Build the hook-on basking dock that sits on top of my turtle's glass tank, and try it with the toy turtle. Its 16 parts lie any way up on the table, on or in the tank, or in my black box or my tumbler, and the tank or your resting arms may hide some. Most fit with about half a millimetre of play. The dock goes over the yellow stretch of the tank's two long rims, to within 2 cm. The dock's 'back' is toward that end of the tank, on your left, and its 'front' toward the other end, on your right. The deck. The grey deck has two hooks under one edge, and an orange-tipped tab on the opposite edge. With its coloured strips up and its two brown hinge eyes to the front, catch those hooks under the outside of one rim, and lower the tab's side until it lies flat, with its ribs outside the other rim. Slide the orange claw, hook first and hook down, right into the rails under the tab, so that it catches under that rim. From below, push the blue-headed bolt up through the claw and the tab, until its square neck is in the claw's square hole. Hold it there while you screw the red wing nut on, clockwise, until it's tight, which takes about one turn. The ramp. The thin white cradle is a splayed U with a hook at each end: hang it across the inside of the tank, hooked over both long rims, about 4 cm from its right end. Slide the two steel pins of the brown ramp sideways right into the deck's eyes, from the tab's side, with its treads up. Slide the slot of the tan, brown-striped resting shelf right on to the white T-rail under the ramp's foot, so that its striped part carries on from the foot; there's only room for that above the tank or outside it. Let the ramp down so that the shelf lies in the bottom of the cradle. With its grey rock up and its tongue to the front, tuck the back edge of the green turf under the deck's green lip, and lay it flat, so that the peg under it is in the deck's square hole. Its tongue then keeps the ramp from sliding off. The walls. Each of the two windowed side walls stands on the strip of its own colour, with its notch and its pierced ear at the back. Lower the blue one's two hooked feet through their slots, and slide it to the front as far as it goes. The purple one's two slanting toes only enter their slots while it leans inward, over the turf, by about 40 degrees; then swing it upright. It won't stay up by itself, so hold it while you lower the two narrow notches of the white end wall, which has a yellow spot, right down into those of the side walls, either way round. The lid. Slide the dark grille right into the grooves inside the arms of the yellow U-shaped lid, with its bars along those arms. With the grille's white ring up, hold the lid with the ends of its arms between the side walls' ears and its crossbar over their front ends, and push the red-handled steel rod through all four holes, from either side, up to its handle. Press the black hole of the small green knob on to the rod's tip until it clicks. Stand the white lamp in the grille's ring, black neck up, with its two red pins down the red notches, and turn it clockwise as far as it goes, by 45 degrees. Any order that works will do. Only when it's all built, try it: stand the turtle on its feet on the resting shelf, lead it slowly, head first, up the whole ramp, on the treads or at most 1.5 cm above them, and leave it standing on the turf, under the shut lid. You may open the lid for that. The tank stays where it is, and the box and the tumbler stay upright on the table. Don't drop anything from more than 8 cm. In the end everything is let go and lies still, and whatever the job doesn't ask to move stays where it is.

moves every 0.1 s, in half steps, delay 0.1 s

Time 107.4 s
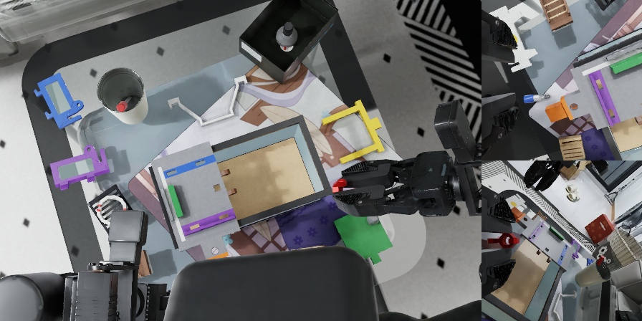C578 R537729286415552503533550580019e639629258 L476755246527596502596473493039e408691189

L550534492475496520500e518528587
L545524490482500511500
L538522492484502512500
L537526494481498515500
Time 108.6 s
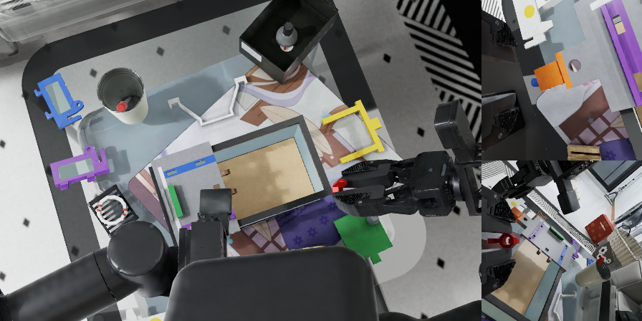C578 R537729286415552503533550580019e639629258 L493766243504596473600496502039e415692226

L511508499494500505500e509486540
L509508498494500507500
L506506500496500505500
L503504497e500488521
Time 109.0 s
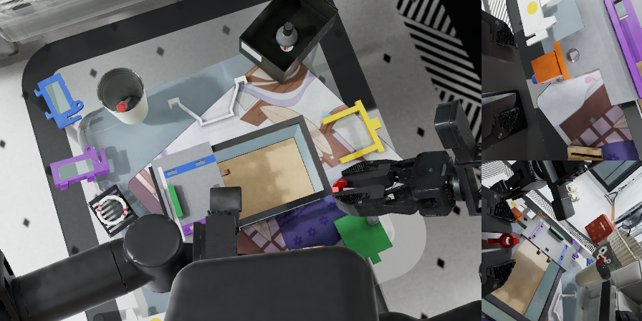C578 R537729286415552503533550580019e639629258 L495767242501595470600500502039e417690232

Le495486517
hold
hold
hold
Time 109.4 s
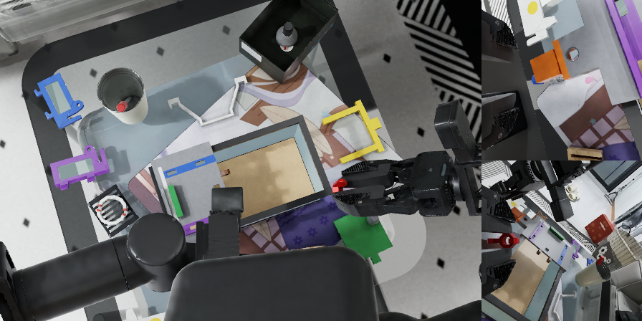C578 R537729286415552503533550580019e639629258 L495768242500595470600500502039e417689233

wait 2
L502522492504500499500
L502540486509500498500
L498542479508500500500
L496524484e494486513
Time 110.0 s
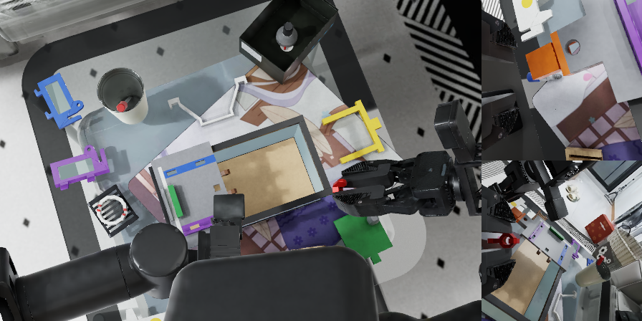C578 R537729286415552503533550580019e639629258 L495774241501597475600499502039e417690232

L500520487504500501500e494482521
L495520496508502502500
L496520491
L498518491504500501500
